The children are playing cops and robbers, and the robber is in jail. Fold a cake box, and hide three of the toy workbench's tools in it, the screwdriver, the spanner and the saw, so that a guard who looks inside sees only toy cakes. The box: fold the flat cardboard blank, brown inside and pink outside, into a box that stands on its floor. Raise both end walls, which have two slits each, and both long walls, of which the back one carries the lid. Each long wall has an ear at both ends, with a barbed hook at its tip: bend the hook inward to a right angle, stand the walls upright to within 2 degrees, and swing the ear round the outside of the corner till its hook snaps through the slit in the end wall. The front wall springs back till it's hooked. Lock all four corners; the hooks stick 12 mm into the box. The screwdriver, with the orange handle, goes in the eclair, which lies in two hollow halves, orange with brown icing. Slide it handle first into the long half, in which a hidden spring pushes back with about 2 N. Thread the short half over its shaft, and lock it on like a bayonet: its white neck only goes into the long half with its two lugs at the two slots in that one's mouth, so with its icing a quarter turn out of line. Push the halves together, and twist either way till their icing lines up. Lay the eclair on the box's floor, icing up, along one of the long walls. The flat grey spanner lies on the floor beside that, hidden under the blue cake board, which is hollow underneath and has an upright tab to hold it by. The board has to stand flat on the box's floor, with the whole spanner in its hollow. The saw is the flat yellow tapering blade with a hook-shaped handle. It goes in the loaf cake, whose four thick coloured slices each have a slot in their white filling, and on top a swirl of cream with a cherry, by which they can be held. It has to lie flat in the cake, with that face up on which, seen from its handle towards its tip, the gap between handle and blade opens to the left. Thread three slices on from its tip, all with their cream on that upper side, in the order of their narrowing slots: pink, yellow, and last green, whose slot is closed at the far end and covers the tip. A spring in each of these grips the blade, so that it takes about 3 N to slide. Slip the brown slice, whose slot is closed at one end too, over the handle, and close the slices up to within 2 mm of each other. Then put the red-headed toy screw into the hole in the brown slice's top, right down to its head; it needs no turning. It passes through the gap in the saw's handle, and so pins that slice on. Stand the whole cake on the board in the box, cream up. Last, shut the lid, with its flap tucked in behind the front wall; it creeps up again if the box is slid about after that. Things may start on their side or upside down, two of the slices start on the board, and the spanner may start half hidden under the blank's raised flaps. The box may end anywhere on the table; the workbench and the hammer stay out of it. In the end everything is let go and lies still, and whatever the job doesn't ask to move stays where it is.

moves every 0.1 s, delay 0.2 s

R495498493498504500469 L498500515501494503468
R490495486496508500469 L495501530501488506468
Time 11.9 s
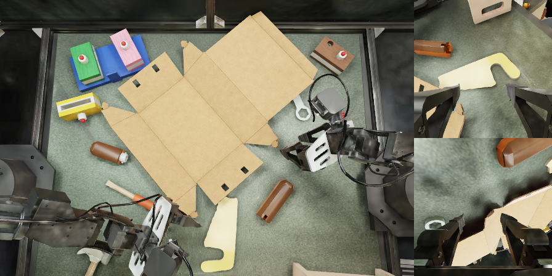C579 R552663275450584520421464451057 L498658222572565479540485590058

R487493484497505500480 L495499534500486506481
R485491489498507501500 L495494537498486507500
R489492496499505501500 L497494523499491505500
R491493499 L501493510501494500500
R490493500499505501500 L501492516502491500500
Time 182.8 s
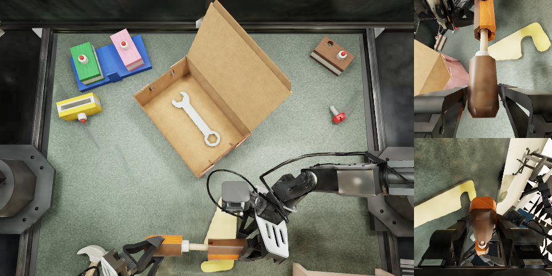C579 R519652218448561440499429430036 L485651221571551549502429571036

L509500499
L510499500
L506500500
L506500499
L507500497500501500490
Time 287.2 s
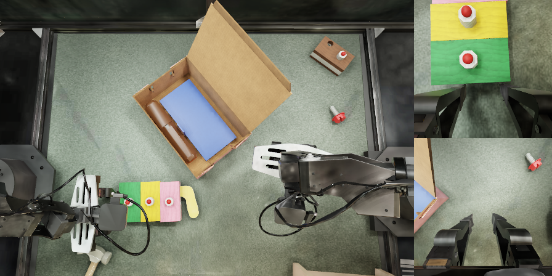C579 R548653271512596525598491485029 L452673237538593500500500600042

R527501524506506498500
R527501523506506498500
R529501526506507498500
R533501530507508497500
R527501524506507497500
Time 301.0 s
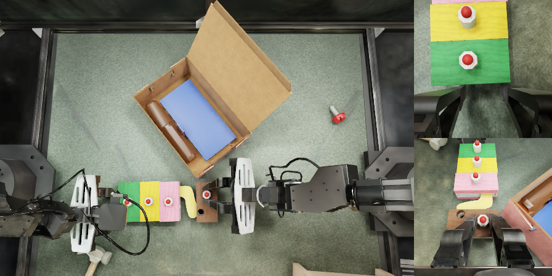C579 R501666246430571499499501600018 L452673237538593500500500600042

R486501500
R486501501
R487501500
R491501501
R493500501
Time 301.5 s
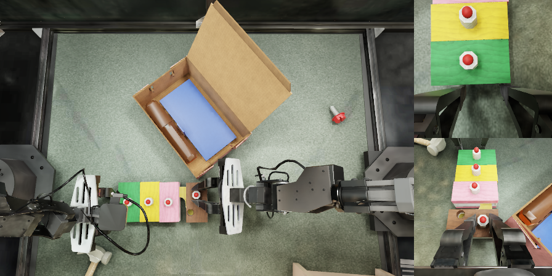C579 R494666246430572499499501600018 L452673237538593500500500600042

R493501501
R494501501
R495500500
R496499501500500501490
R496499501
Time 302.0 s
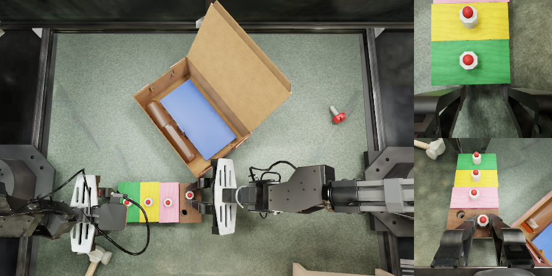C579 R491666246430572499499501600018 L452673237538593500500500600042

R495498500
R495498501
R496499501
R497498501
R497499501
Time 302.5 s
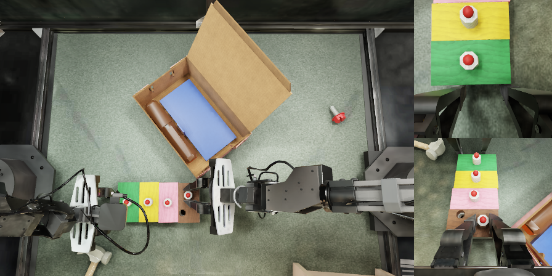C579 R491666246431572498499501600018 L452673237537593500500500600042

R497498501
R497499501
R497498500
R497499501
R497498501
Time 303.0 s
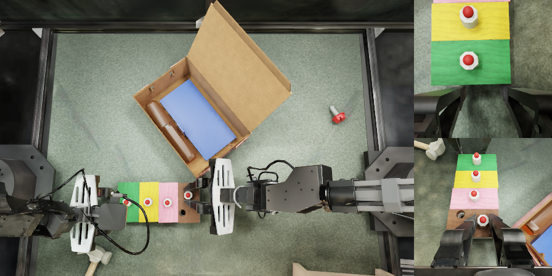C579 R491666246431572498499501600018 L452673237537593500499500600042

R497499501
R497498501
R497498501
R497498501
R497499501
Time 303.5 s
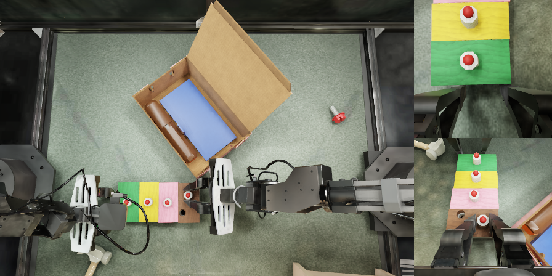C579 R491666246431572498499501600018 L452673237537593500500500600042

R497498500
R497497501
R497498501
R497498501
R497498500
R497498500
R497498501
R497498500
R497498501
R497499501
R497498501
R497499501
R497498500
R497498501
R497498500
R497498501
R497499501
R497498500
R497498501
R497498500
R497499501
R499500501500501501529
R500501500500502500529
R499498500498504502523
R500498499500506500506
R501497498500508500500
R500490499499510501500
R501486499497513501500
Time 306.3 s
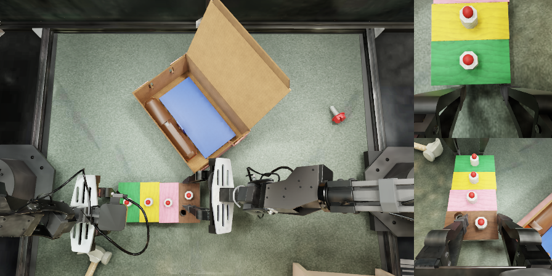C579 R490666247429571501501499600045 L452673237538593500500500600042

R504485499497514499500
R507472498496519500500
R517458500495524501500
R526447499494526502500
R535458500494522502500
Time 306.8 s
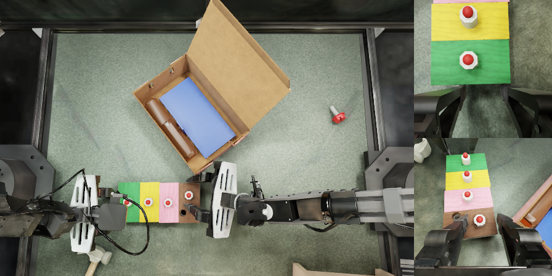C579 R493662248433572515519498598045 L452673237538593500500500600042

R542478503495517502500
R544488506496514501500
R529491503498508501500
R529492505498507501500
R534493506497509501500
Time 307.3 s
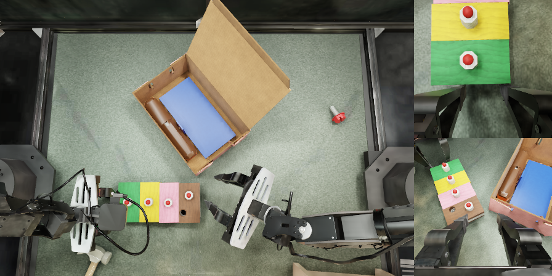C579 R507653250438573528545504589045 L452673237538593500500500600042

R541492508496512502500
R529494505497508501500
R515496500485520509500
R506497499472534517500
R503496498465542521500
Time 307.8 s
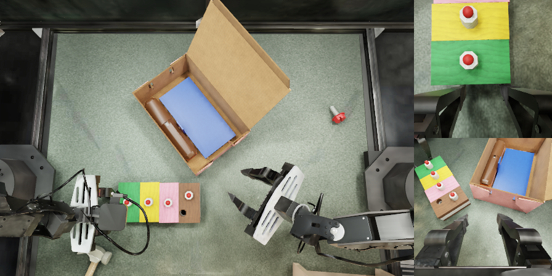C579 R519651254441574533561514578045 L452673237538593500500500600042

R502496497463544522500
R502496498463545523500
R500495497463545523500
R500495497463544523500
R499495496462544523500
